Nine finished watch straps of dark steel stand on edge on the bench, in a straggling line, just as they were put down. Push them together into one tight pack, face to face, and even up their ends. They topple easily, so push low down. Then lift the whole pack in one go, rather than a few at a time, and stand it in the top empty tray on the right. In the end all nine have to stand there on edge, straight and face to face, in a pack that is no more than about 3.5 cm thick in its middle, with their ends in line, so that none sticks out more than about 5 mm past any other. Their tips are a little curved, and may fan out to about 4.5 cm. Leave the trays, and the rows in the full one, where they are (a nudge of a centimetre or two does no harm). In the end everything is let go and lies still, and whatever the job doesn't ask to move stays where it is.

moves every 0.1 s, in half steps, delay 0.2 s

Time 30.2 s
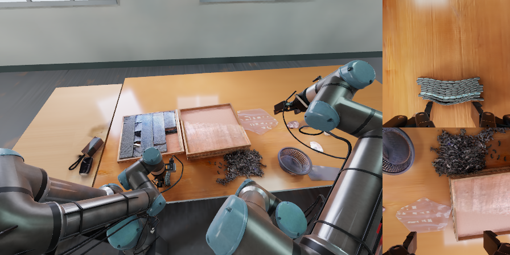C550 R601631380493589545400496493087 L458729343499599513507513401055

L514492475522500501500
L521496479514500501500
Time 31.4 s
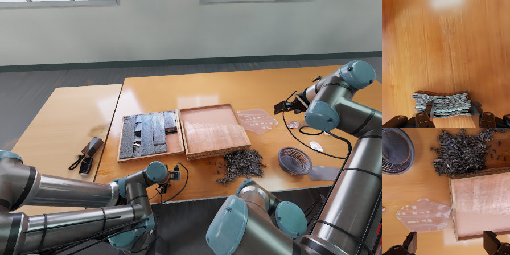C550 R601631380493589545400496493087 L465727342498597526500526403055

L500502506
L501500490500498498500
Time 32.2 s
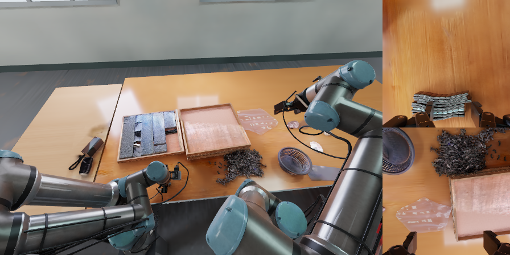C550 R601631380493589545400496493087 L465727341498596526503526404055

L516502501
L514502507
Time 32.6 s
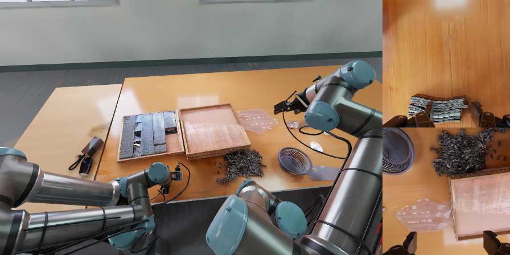C550 R601631380493589545400496493087 L467727341498596526507526404055

L500500524
L501500520
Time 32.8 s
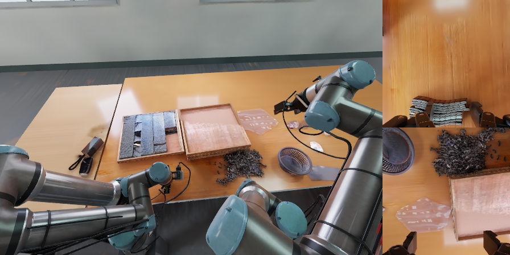C550 R601631380493589545400496493087 L468727341498596526507526404055

L499500512
L500502504
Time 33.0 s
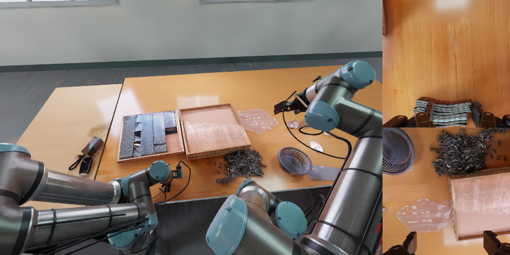C550 R601631380493589545400496493087 L468727343498596526507526404055

L500496496
L501492490
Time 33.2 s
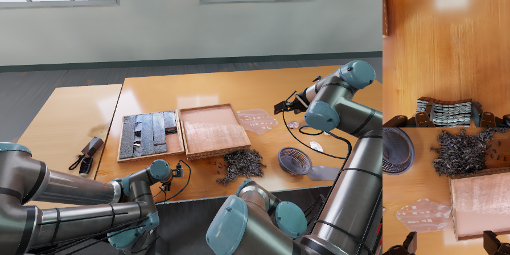C550 R601631380493589545400496493087 L468727344498596526507527404055

L499484490484500499500
L498480494468500498500
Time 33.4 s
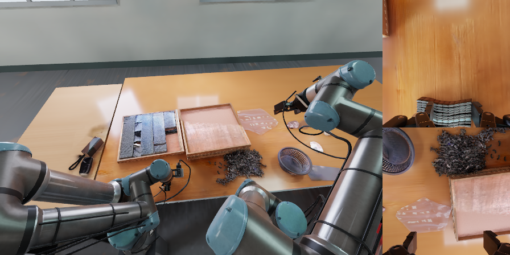C550 R601631380493589545400496493087 L468727344498596526507526404055

L496474502454500497500
L493472512446500496500
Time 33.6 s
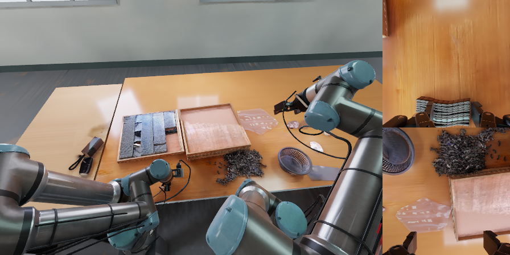C550 R601631380493589545400496493087 L468726343499597523507524403055

L491470519456516499500
L488468523470532500500
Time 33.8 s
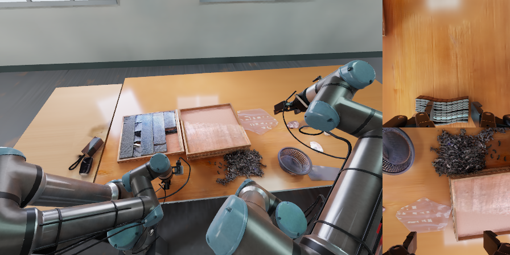C550 R601631380493589545400496493087 L468724343499599513507513401055

L489474521482532499500
L487472521490542499500
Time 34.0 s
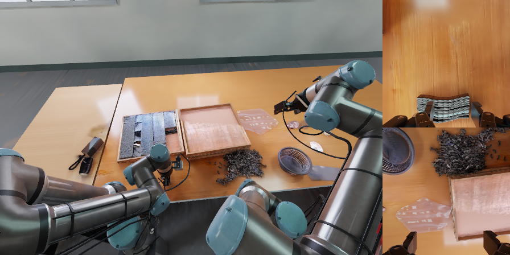C550 R601631380493589545400496493087 L467722345499600504504504400055

L487470521496546500500
L489476517498540500500
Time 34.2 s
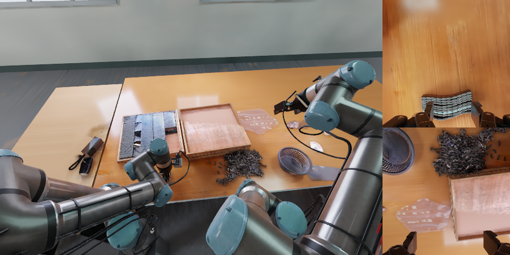C550 R601631380493589545400496493087 L466721346500600501496501400055

L491482513498566500500
L495490508500588500500
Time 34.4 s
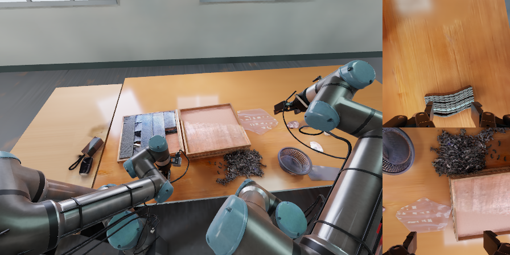C550 R601631380493589545400496493087 L465719347500600500486500401055

L498494504500622500500
L498498500500646500500
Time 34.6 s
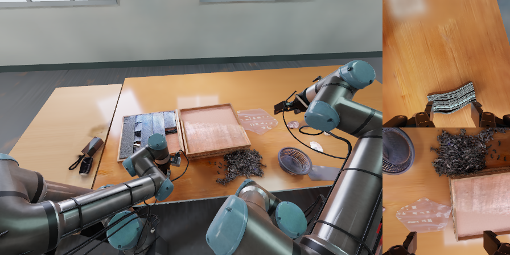C550 R601631380493589545400496493087 L465718348500600500473500404055

L498498500500662500500
L500500498500668500500
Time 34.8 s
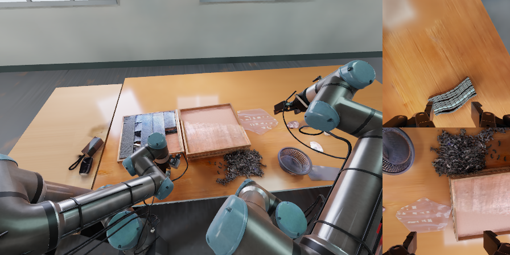C550 R601631380493589545400496493087 L465718348500600501449500414055

L500500498500656500500
L500500498500642500500
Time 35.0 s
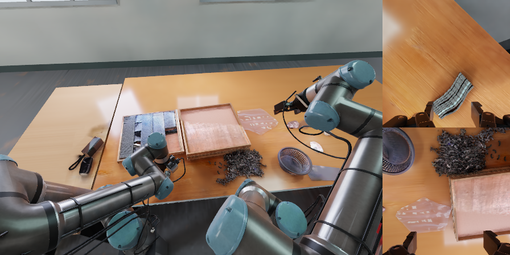C550 R601631380493589545400496493087 L465718348500600501428500430055

L500500498500602500500
L500500500500566500500
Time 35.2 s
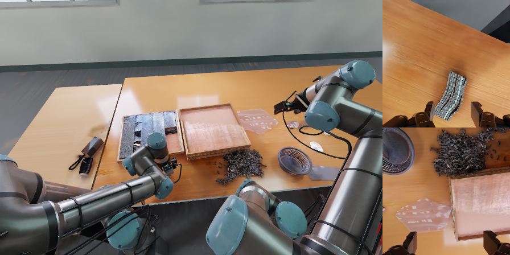C550 R601631380493589545400496493087 L465718348500600501409500458055

L500500500500536500500
L500500500498516500500
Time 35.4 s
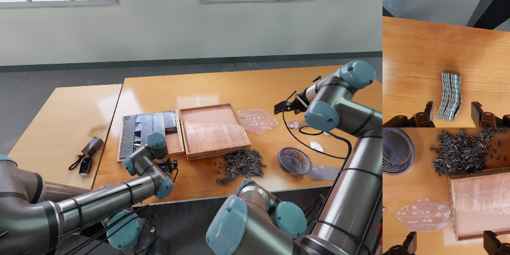C550 R601631380493589545400496493087 L465718348500600501402500482055

L500500498498508500500
hold
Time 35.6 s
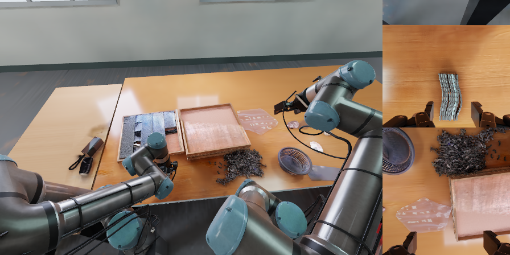C550 R601631380493589545400496493087 L465718348500600501400500492055

hold
hold
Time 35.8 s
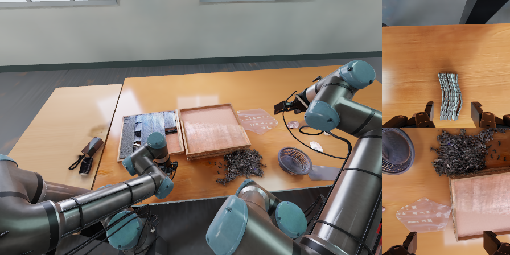C550 R601631380493589545400496493087 L465717348500600500400500493055

hold
hold
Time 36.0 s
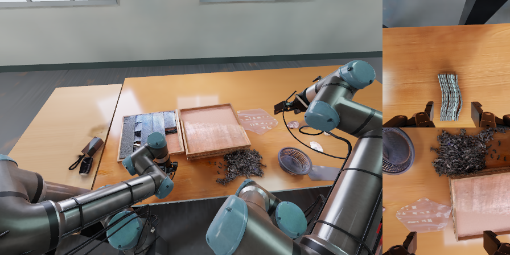C550 R601631380493589545400496493087 L465718348500600500400500494055

hold
L500510500
L500520500
L502528500
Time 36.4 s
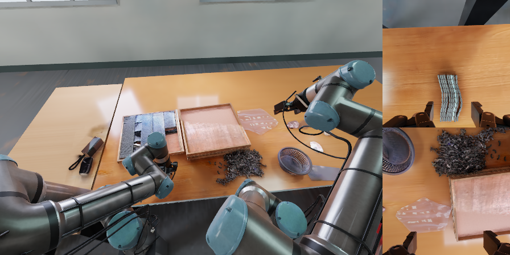C550 R601631380493589545400496493087 L465718348500600500400500494055

L500532498
L500532496
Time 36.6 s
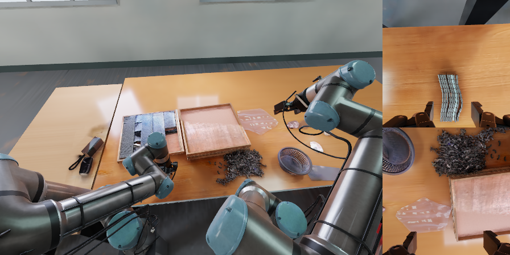C550 R601631380493589545400496493087 L465719348500600500400500493055

L500530496
L500528496
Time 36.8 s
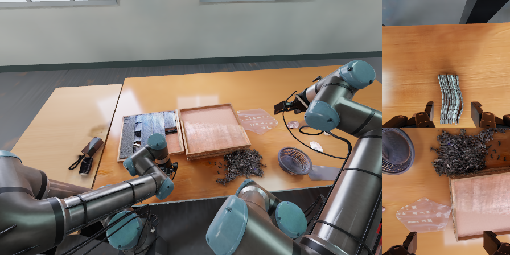C550 R601631380493589545400496493087 L465721348500600500400500493055

L500524498
L500522498
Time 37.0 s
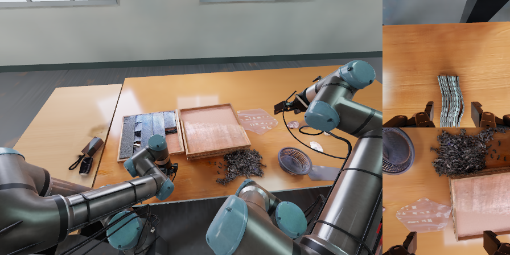C550 R601631380493589545400496493087 L465722348500600500400500493055

L500520498
L500520498
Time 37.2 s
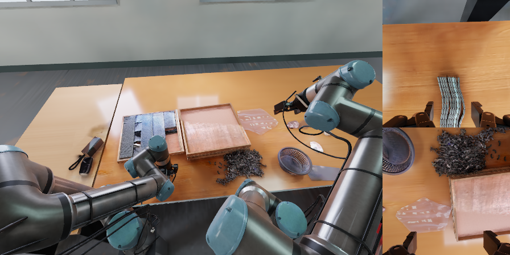C550 R601631380493589545400496493087 L465723348500600500400500493055

L500518498
L500514498
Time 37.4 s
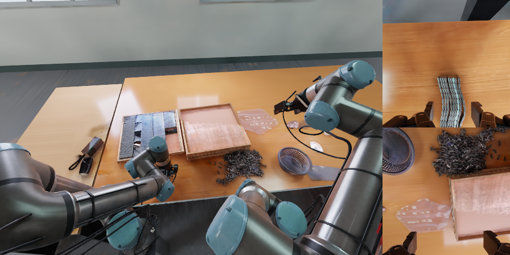C550 R601631380493589545400496493087 L465725348500600500400500493055

L500512498
L500510498
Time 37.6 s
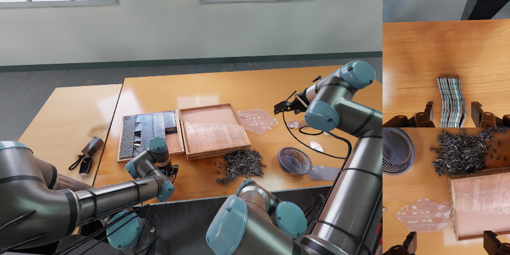C550 R601631380493589545400496493087 L465726348500600500400500493055

L500510498
L500510500
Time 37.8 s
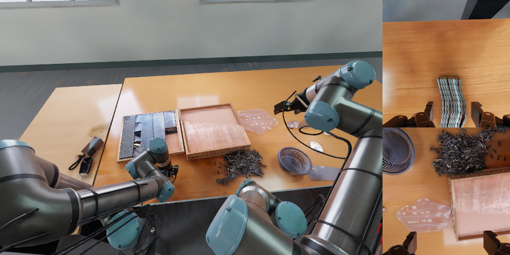C550 R601631380493589545400496493087 L465726348500600500400500493055

L500510500
L500510500
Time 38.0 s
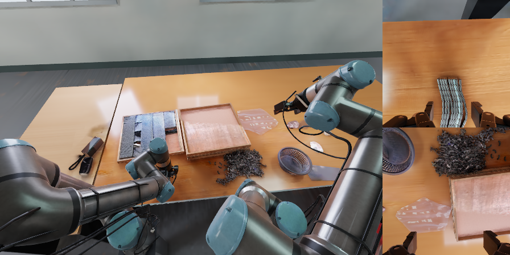C550 R601631380493589545400496493087 L465727348500600500400500493055

L500510500
L500510500
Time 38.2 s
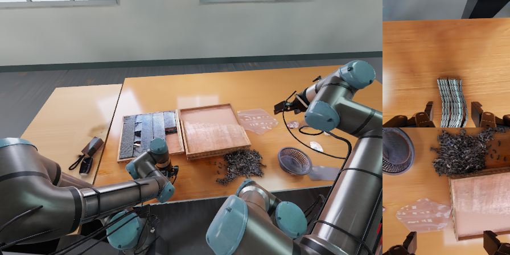C550 R601631380493589545400496493087 L465727348500600500400500493055

L500510498
L500510498
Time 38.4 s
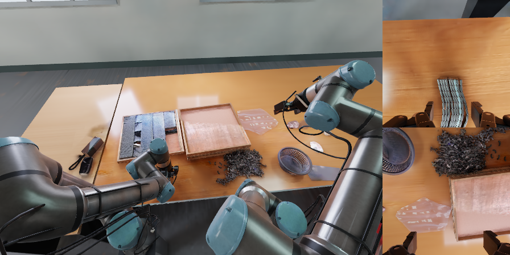C550 R601631380493589545400496493087 L465728348500600500400500493055

L500510498
L500510500
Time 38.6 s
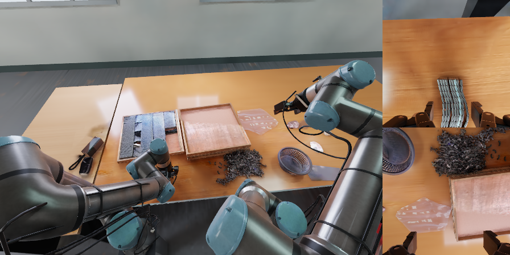C550 R601631380493589545400496493087 L465729348500600500400500493055

L500510500
L500508500
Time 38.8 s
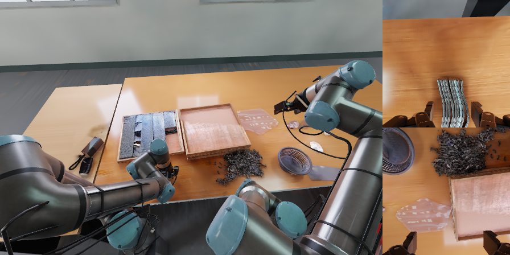C550 R601631380493589545400496493087 L465729348500600500400500493055

L500506500
hold
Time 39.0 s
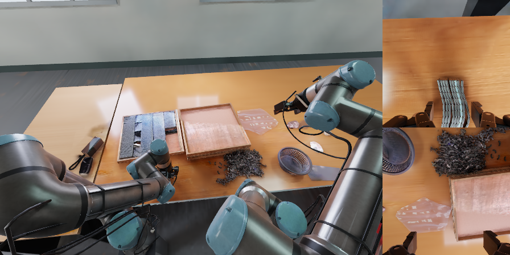C550 R601631380493589545400496493087 L465730348500600500400500493055

hold
hold
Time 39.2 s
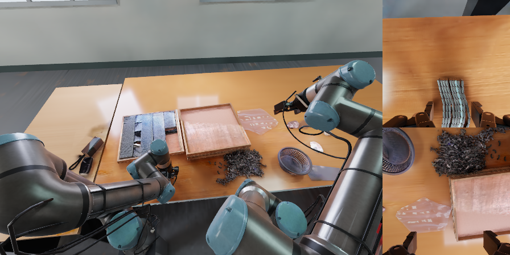C550 R601631380493589545400496493087 L465730348500600500400500493055

hold
hold
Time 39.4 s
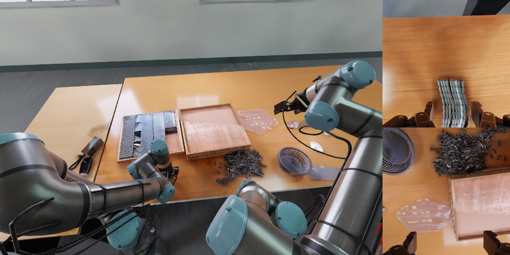C550 R601631380493589545400496493087 L465730348500600500400500493055

hold
L500498500502500500460
L500498500500500500460
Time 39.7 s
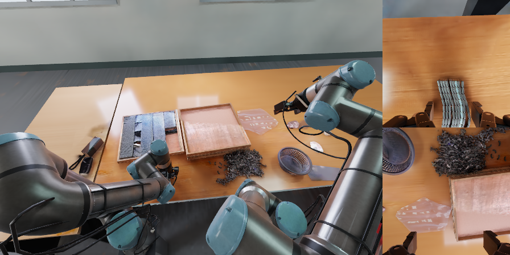C550 R601631380493589545400496493087 L465730348500600500400500494055

L500498500500500500460
hold
